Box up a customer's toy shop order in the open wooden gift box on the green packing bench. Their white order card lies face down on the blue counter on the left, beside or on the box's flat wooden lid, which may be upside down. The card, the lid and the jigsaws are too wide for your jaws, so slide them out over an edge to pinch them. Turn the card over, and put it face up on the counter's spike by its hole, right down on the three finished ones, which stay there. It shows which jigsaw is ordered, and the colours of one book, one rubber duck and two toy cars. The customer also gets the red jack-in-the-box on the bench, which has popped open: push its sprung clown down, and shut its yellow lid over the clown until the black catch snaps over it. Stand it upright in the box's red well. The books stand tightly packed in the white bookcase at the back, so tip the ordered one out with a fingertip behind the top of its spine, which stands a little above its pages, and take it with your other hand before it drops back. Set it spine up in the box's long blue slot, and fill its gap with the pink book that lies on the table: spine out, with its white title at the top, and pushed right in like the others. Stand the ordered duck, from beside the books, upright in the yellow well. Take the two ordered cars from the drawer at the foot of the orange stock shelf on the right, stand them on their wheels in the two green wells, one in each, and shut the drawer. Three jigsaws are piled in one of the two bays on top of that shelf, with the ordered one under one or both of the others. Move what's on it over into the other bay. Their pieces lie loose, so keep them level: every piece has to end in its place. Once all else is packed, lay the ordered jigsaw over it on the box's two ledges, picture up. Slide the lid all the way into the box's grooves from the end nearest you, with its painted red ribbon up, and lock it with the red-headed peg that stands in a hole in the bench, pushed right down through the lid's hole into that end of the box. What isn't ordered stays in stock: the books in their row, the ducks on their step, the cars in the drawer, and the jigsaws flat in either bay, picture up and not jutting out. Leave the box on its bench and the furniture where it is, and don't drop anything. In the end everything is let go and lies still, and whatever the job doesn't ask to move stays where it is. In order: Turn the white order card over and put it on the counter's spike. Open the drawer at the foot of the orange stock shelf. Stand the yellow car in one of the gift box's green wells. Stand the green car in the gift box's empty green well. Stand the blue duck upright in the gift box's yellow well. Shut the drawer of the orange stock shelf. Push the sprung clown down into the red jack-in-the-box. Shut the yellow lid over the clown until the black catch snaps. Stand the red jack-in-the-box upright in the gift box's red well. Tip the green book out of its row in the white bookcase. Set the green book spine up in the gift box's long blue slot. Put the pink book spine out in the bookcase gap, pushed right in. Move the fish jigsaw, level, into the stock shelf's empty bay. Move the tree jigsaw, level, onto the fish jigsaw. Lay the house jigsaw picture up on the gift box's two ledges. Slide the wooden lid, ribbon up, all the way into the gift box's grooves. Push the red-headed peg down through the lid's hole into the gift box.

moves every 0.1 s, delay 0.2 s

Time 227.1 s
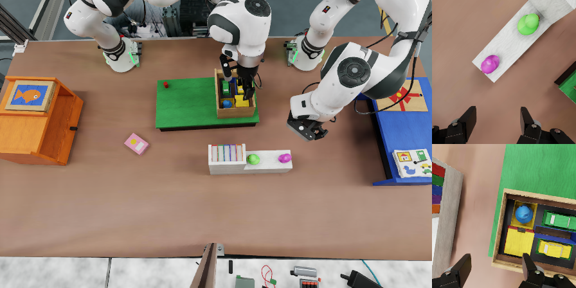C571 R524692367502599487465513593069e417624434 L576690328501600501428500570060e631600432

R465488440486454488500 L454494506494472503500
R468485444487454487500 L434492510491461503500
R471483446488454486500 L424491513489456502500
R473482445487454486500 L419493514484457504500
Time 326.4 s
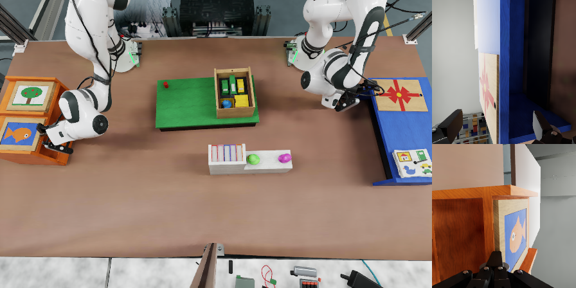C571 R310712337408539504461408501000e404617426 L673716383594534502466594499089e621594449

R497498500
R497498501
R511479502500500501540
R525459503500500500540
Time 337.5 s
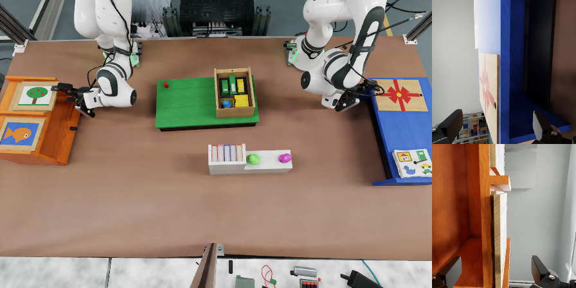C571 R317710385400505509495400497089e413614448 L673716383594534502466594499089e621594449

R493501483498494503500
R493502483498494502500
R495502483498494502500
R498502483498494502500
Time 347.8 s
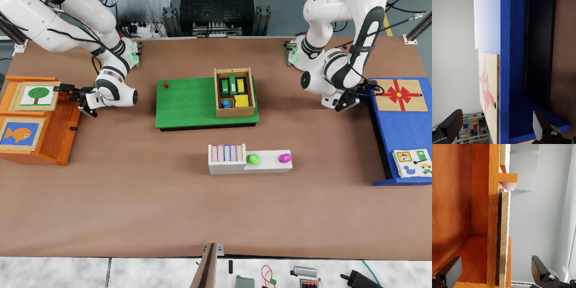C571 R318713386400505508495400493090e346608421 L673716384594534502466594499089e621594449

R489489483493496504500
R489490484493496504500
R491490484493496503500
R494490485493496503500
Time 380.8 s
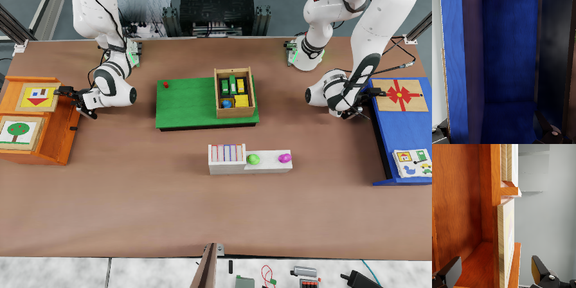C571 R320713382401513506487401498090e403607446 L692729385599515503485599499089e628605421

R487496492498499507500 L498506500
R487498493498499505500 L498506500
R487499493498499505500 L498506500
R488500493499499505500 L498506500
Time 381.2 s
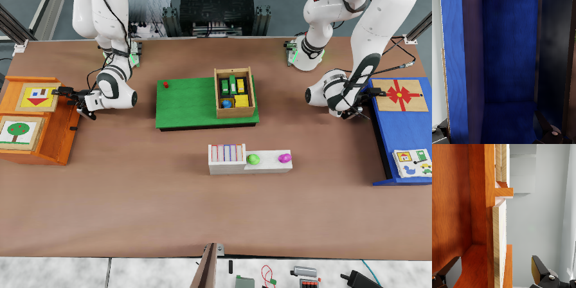C571 R317712381400505505495400498090e411613444 L692729385599515503485599499089e628605421

R491499492499498505500 L498506500
R493498491499498505500 L498506500
R495498490499497505500 L498506500
R496497490499497504500 L498506500
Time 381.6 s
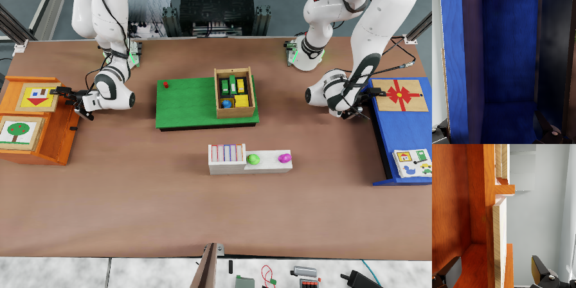C571 R315713382400504507496400498090e411614443 L692729385599515503485599499089e628605421

R497498490499497504500 L498506500
R497497490499497504500 L498506500
R497497491499497504500 L498506500
R497497492499498503500 L498506500
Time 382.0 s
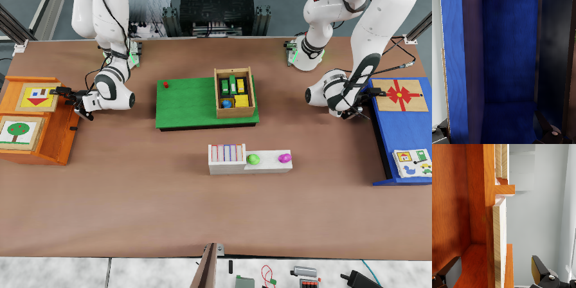C571 R315713382400504506496400498090e412615442 L692729385599515503485599499089e628605421

R498497494500498502500 L498506500
R499498496 L498506500
Re501501501 L498506500
L498506500
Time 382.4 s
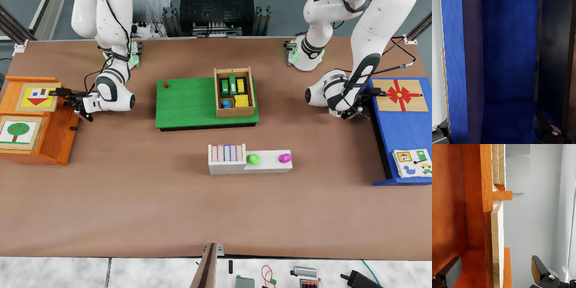C571 R314712380400500505500400499090e414617442 L692729385599515503485599499089e628605421

L498506500
L498506500
L498506500
R500500501500500500460 L491506500
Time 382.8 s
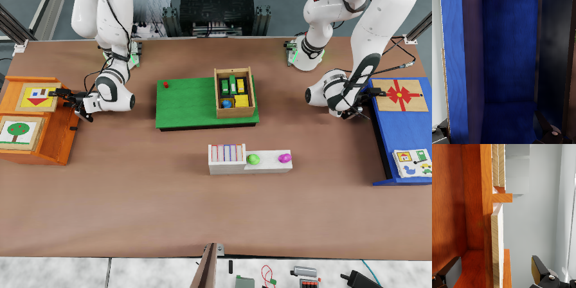C571 R314712379400500504500400499090e415618442 L692729385599515503485599499089e628605421

R500499501500500500460 L484506501
R500499501500500500460 L477506501
R500499501500500500460 L470506502
R500499501500500500460 L465507504
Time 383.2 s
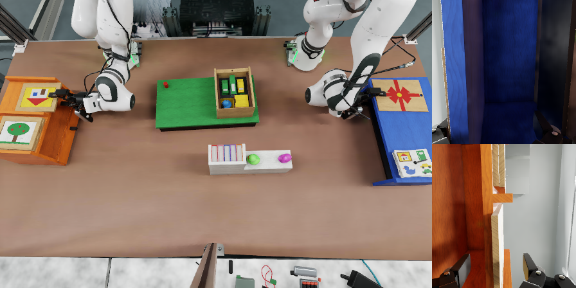C571 R314712379400500504500400499063e415618442 L691729384599515502485599499089e628605421

R501500501500500500460 L463507506
R501500502500500500471 L463507507
R501500502500500500486 L463507507
R500500502500500500491 L470507507
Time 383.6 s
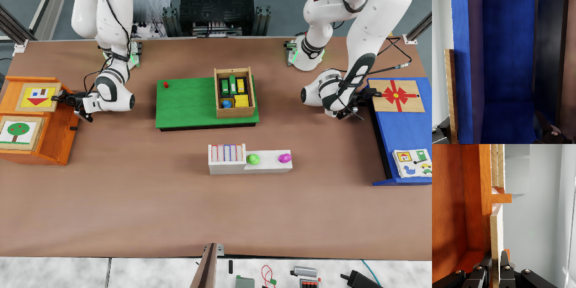C571 R314712379400501504499400499009e415617442 L685729384599515501485599500089e626605421

R500500502500500500491 L478507507
R499500503500501500491 L484507508
R499500503 L487507508500498502500
R499500502 L486497506500498501500
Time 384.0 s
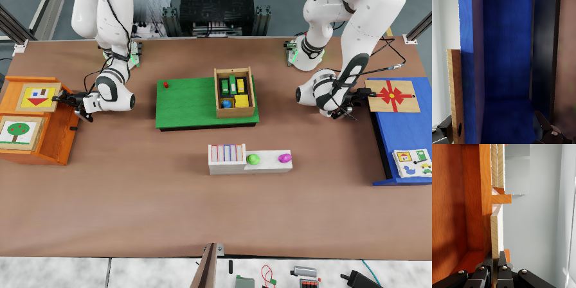C571 R314712379400501504499400499009e415617442 L680729384599515500485599500089e624606421

R499500502 L486489505500498500500
L486483504500498499500
L487478503
L489478504
L491474506501498494500
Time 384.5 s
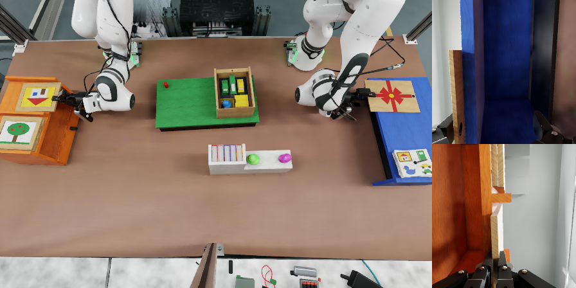C571 R314712379400501504499400499009e415617442 L679729383599516500484599499089e624606421

L492471507501498492500
L491471507502498491500
L491474507502498491500
L491477507502498491500
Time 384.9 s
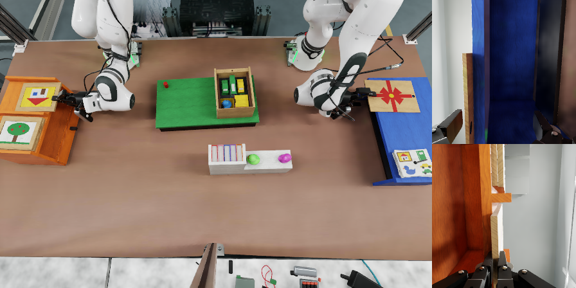C571 R314712379400501504499400499009e415617442 L678726383599512500488599498089e623605421

L491479507502497491500
L491483508501497492500
L491486508501497494500
L492489508501497496500
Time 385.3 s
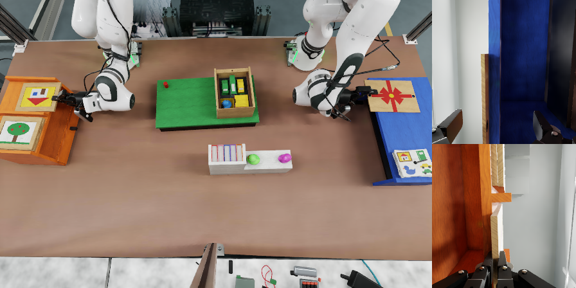C571 R314712379400501504499400499009e415617442 L678721382600504500496600499089e622606420

L493490508500497497500
L493489508500497498500
L493489508500497498500
L494490506
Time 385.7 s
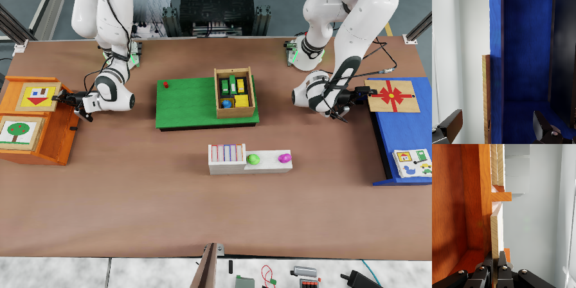C571 R314712380400501504499400499009e415617442 L677721383600502500498600500089e621607419

L496492504
L499494502
L501495502
L502496501
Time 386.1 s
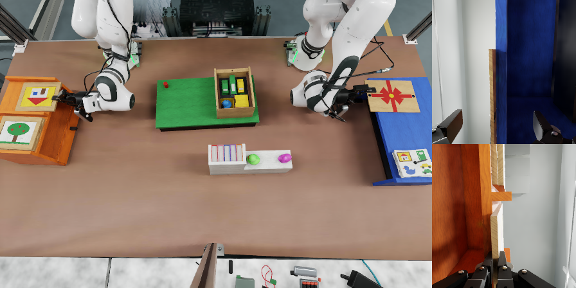C571 R314712380400501505499400499009e415617442 L675719384600500502500600500089e620607419

L502497501
L502498501
L502499502
L502501502
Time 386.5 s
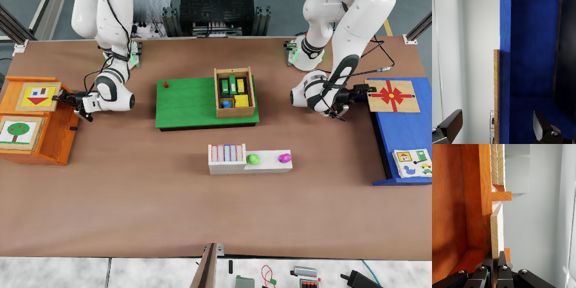C571 R314712380400501505499400499009e415617442 L675718384600500502500600499089e620606420

L501501502
L501502502
hold
hold
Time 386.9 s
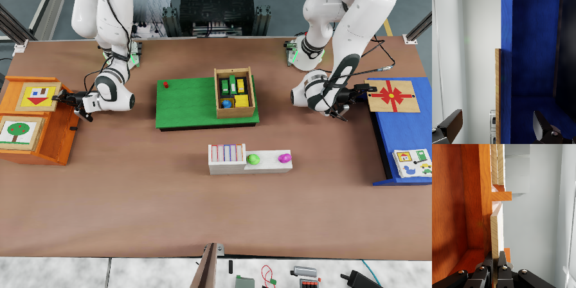C571 R314712380400501505499400499009e415617442 L676718384600499503501600500089e620606420

hold
hold
hold
hold
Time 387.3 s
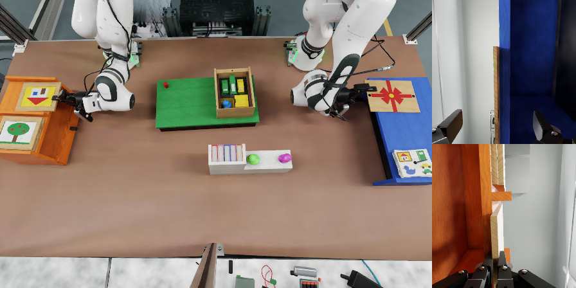C571 R314712380400501505499400499009e415617442 L676718385600500502500600500089e620606420

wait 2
R501493500 L500500499500500500460
R501485500 L500500499500500500460
R501478500 L500500499500500500460
R501474500 L500500499500500500460
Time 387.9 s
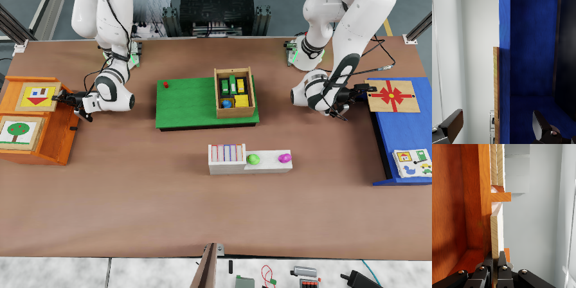C571 R314711380400500505500400499009e415617442 L676718385600500502500600500080e620606420

R502474501 L500500499500500500460
R503475502501498497491 L500500499500500500460
R508475501501496496491 L500500499500500500468
R512475501502494496491 L500500499500500500483
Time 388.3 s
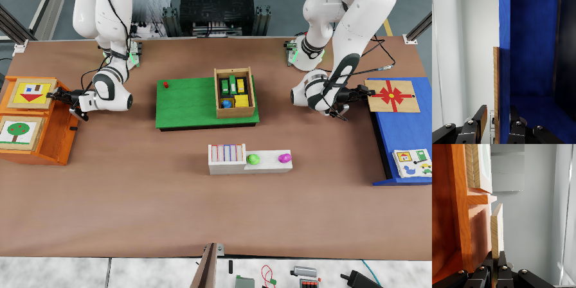C571 R314702379400497507503400500009e414615447 L676718385600500502500600500017e620606420

R524485499503492495491e464467531 L500500499500500500493
R534496499503489495491 L500500499500500500495
R541503497504487496491 L500500499500500500495
R529506500504490497491 L500500499500500500495
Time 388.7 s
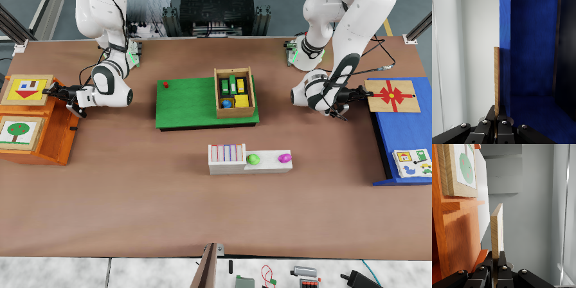C571 R321693376400498503502400502009e410610454 L676718385600500502500600500005e620606420

R529506500504491497491
R529507499503491497491
R536507498503491497491
R530507499503492497491
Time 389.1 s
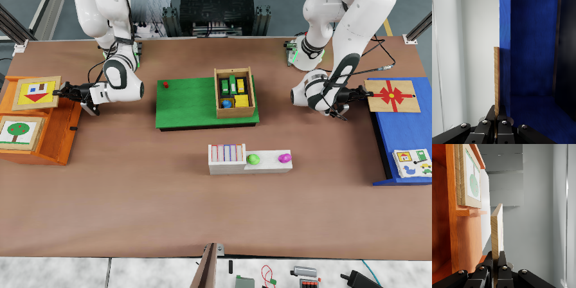C571 R331693374400498493502400501009e408608460 L676718385600500502500600500005e620606420

R535506498503492497491
R538506497503492496491
R543506496503492496491
R535506498503493496491e489493506
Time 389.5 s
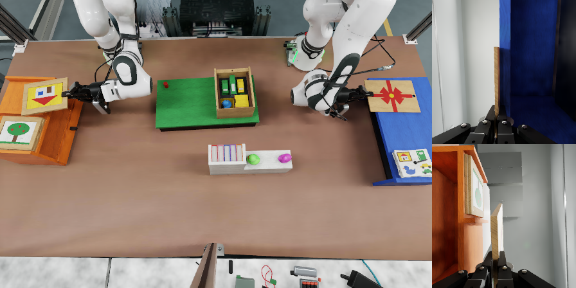C571 R341693371401498484502400500009e408608464 L676718385600500502500600500005e620606420

R537506498503493496491e490494507
R538504498503492497491
R543503497502491497491
R535503499502493498491
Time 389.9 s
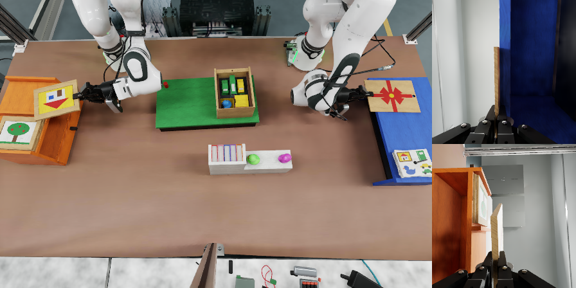C571 R355693369403500474500400499009e408608468 L676718385600500502500600500005e620606420

R536503501502493498491
R538503502502492498491
R543502501502491498491
R535501502502492498491
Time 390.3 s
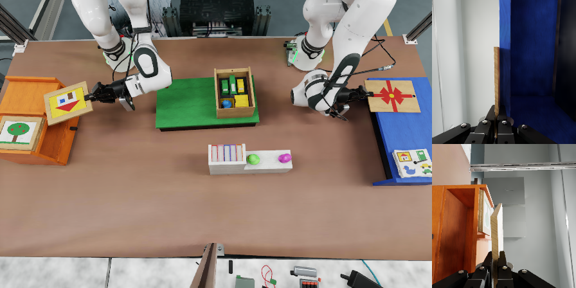C571 R367693367406501466500400498009e409608471 L676718384600500503500600500005e620606420

R536501505502492498491
R537501507502491498491
R542501509502490498491
R534501508502492498491e491495509
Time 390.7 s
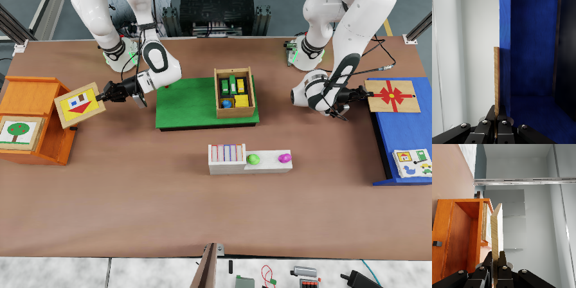C571 R379693367410501457500400498009e409608474 L676718384600500503500600500005e620606420

R535501511503492498491e490495510
R536501513503491498491
R541501515502490498491
R533501513502492499491
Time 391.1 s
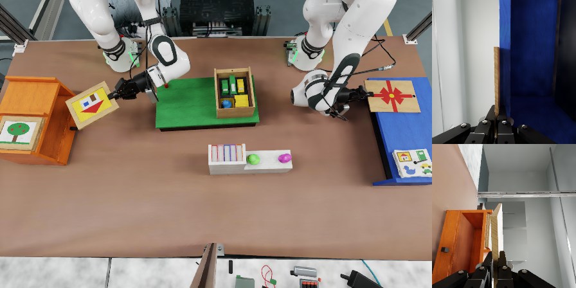C571 R391693369414502449499400497009e408609478 L676718384600500503500600500005e620606420

R533501516502491499491
R534501518502491499491
R538501520502489498491
R530500518502492498491
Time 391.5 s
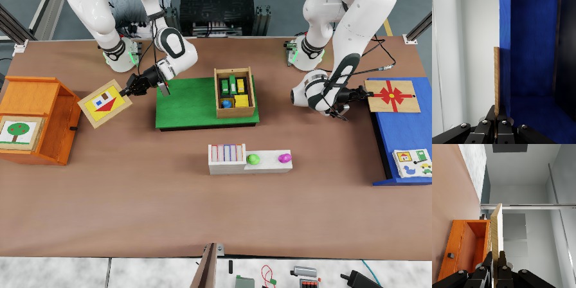C571 R401694372419502441500400496009e407609482 L676718384600500503500600500005e620606420

R531500519502491498491
R533501520502491498491
R537502521503490497491e487494507
R530501518503492497491
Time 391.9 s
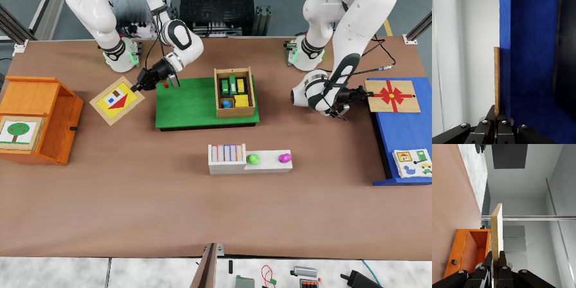C571 R413694377427502432501400496009e406609486 L676718384600500503500600500005e620606420

R531500519502491498491
R533500519502491498491
R538501520502489498491
R531500516502491498491
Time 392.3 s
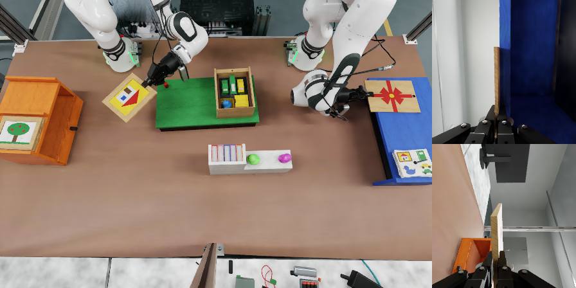C571 R424694383434504425500400495009e404609490 L676718384600500503500600500005e620606420

R533499516502491498491
R535498516502490499491
R540498518501489499491
R533498514501491499491
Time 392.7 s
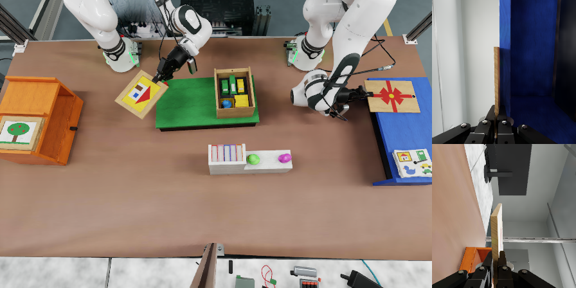C571 R433695388440505420500400494009e404610492 L676718384600500502500600500005e620606420

R535497514500490499491
R538496514500489499491
R544496515500487499491
R538495511499489499491e498506515
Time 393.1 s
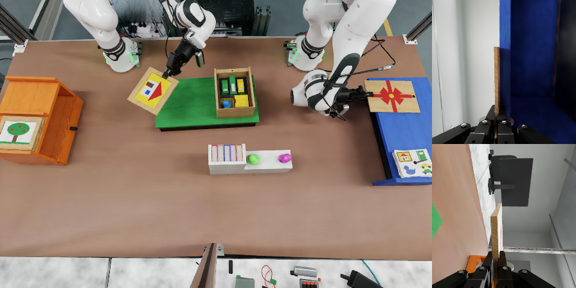C571 R443696394448507415500400492009e403610494 L676718384600500502500600500005e620606420

R540494511498488499491e500508517
R543494511498488499491
R547494514498487499491
R540493511498489499491
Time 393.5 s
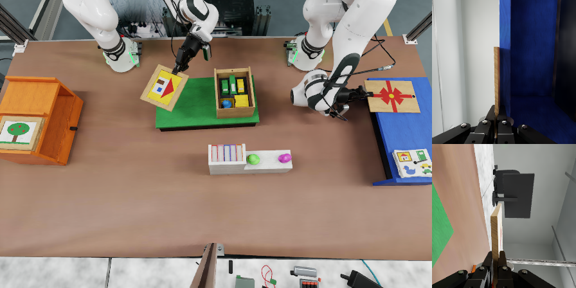C571 R455697400457509410499401490009e403612497 L676718384600500502500600500005e620606420

R541493511498489499491
R543494511498489499491
R549494513498488499491
R541493509497490499491
